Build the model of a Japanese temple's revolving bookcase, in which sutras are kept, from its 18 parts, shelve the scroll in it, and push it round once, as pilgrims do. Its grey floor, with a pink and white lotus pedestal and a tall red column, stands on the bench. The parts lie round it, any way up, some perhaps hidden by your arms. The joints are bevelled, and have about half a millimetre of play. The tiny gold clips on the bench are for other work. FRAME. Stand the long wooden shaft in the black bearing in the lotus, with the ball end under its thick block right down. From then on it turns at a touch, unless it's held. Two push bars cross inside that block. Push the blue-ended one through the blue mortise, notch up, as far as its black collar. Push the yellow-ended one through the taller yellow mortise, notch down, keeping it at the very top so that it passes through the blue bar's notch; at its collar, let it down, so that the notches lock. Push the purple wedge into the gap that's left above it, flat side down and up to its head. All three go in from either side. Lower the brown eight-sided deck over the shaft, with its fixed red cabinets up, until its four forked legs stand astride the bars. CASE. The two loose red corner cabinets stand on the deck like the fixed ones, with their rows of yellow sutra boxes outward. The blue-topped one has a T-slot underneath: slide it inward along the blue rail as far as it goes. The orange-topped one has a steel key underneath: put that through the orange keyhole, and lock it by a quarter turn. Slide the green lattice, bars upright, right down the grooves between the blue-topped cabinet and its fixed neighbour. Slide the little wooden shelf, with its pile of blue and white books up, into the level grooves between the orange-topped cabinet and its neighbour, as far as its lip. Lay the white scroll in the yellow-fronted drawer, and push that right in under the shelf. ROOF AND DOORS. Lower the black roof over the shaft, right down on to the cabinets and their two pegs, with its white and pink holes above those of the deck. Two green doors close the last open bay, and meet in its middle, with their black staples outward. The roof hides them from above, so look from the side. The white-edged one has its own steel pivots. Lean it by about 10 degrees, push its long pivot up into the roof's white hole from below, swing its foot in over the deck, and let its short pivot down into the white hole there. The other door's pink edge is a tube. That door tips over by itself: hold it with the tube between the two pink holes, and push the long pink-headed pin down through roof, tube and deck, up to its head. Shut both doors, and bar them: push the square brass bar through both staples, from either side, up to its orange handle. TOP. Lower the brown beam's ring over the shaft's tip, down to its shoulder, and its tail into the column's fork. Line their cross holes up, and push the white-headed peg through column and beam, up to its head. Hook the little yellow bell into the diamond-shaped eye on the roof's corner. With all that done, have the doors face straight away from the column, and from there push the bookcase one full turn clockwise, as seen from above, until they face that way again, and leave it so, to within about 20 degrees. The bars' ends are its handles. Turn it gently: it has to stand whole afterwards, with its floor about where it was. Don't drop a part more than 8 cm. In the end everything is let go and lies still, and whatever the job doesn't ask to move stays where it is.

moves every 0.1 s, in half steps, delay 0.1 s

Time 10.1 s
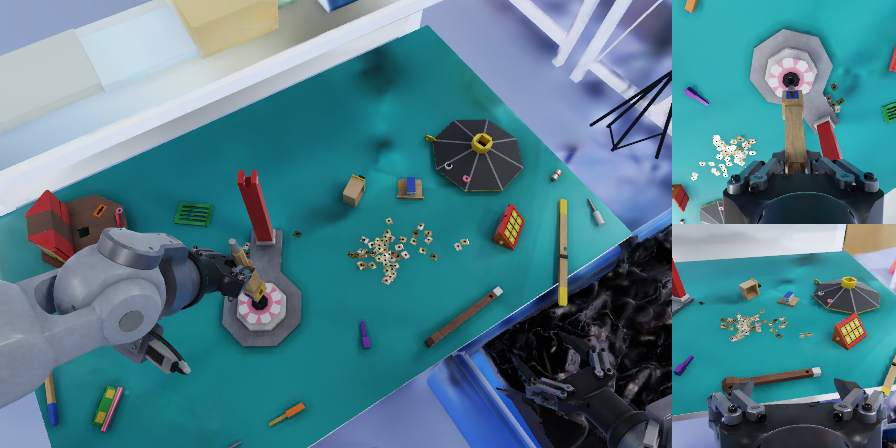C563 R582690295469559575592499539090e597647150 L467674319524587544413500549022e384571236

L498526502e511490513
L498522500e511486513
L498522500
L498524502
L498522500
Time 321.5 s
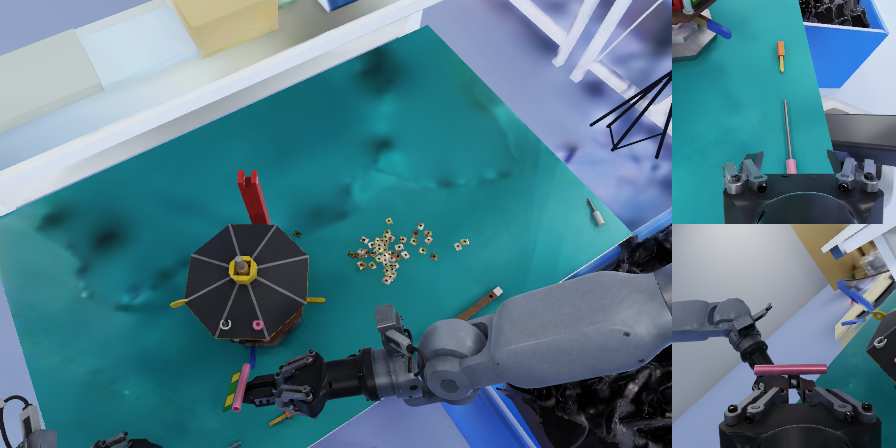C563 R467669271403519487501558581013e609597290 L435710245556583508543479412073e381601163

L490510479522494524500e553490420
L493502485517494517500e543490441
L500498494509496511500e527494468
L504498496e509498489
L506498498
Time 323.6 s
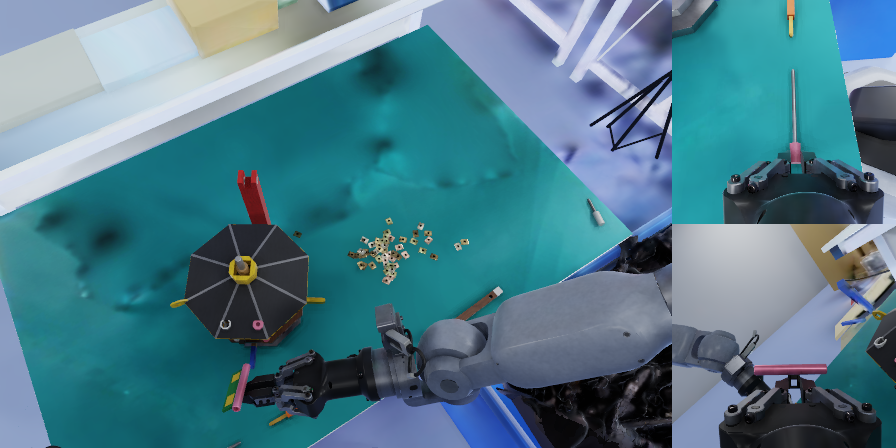C563 R467669271403519487501558581013e609597290 L437725244540589523549500413011e384602158

L500500500500500500490
L500490500
L500478500
L500448502
L502424502
L502446506
L502480506
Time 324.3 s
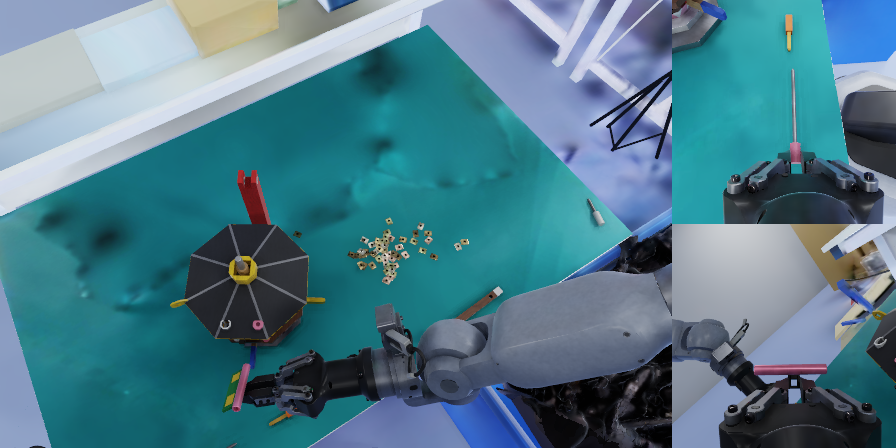C563 R467669271403519487501558581013e609597290 L436715243540589523549500413011e388601152

hold
hold
R498504502494502500490e500510500
R494518504480506502490e500534502
R489534507459512507490e498570502
R489552513443518510490e498598496
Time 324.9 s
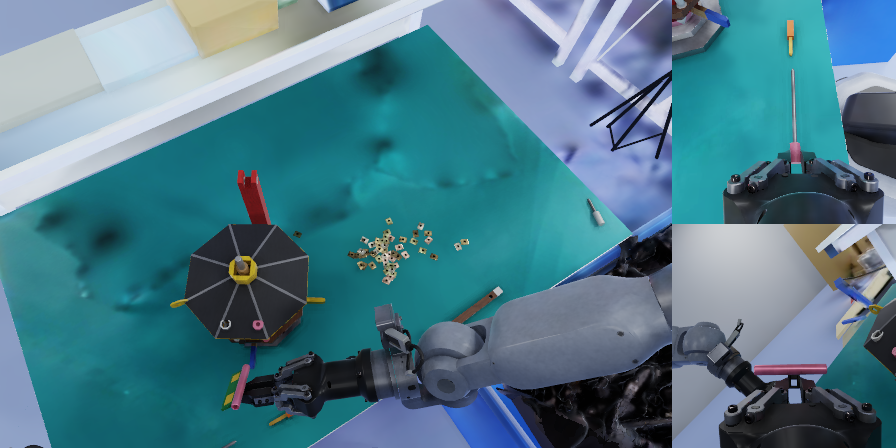C563 R466671271402516488502566575013e609602289 L437714244540589523549500413011e389601150

R488562519435524513490e499616486
R494570526433528515490e500622476
R502574528434530517490e501618466
R509574533443530515490e503604460
R512566527455526510490e503580462
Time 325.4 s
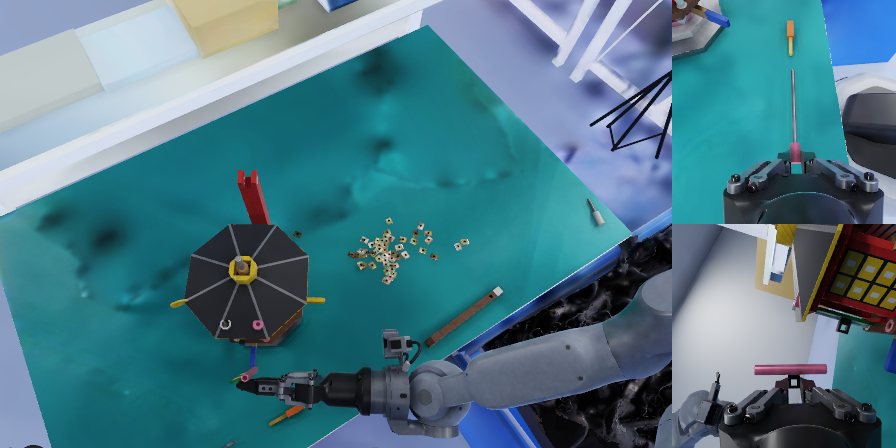C563 R465686277400501506502596526013e609628285 L437714244540589523549500413011e389601150

R511544519473518506490e502548474
R504518506490506503490e499520490
R498504502
R496498502
hold
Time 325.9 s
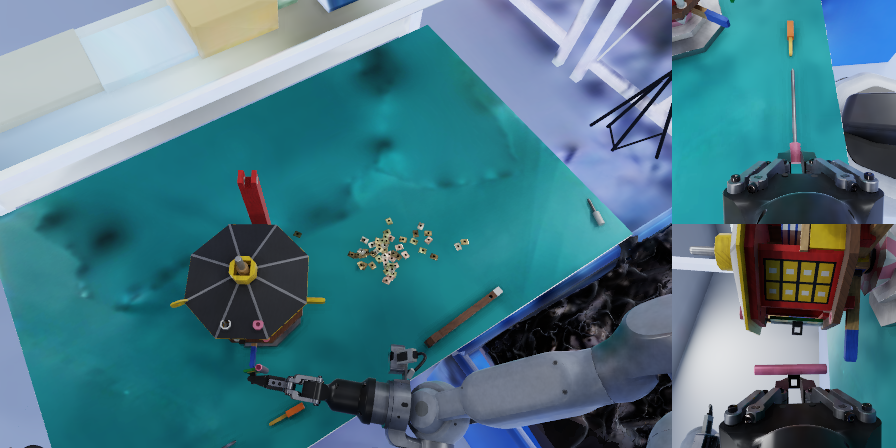C563 R467694280401499516500600510013e610638280 L437714244540589523549500413011e389601150

hold
R499498516500502500490
R500498528500504500490
R499498532
R500498522
R501498518500502500490
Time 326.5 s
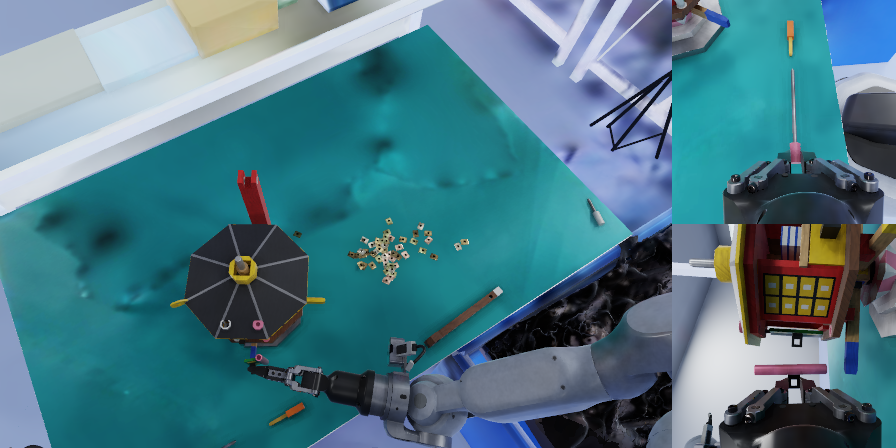C563 R467693284402499518500600510013e610637280 L437714244540589523549500413011e389601150

R499498516
R499500516
R499500516
R499498514
R501498514
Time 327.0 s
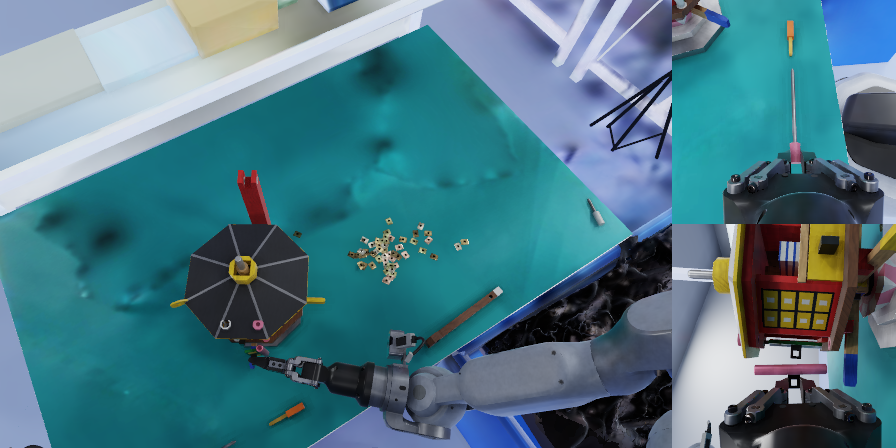C563 R467694288402499518500600509013e610637281 L437714244540589523549500413011e389601150

R501498514
R499500510
R500498506
hold
hold
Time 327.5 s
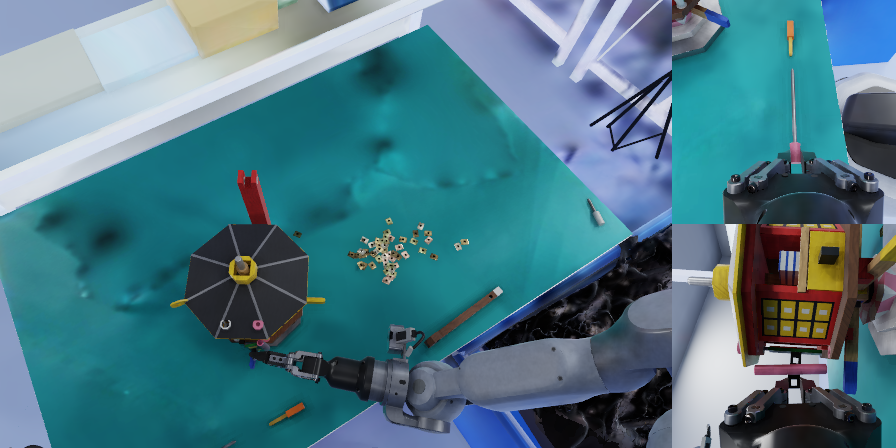C563 R467693289402499518500600509013e609636281 L437714244540589523549500413011e389601150

R499498508500502502490
R499498516
R499502512
R500504506
R500506502
R500504504496500500490
